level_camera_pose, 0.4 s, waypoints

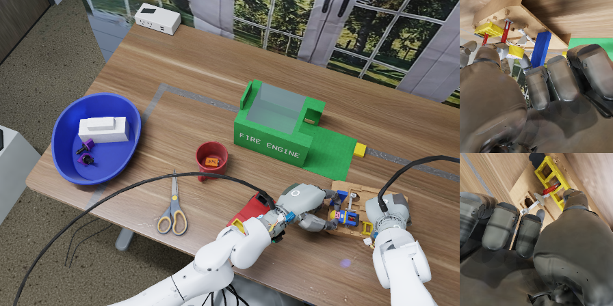R 373 948 286, 46 88 -9, -25 3 -97, 40, tips -60 -137 234, -56 -186 236, -23 -142 136, -2 -144 133, 17 -151 126. L 267 948 311, 67 73 -12, 21 -4 98, 17, tips -75 150 217, -76 177 219, -45 148 126, -24 150 123, -4 157 116. Camera 1034, 0 89 46, 100 0 0
R593737321546588491475503403040t500500500i500500500m500500500r500500500l500500500 L567737328567573488521496598017t500500500i500500500m500500500r500500500l500500500

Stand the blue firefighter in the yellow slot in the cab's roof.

R593737321546588491475503403042i500501500 L567733329568572490521494598000
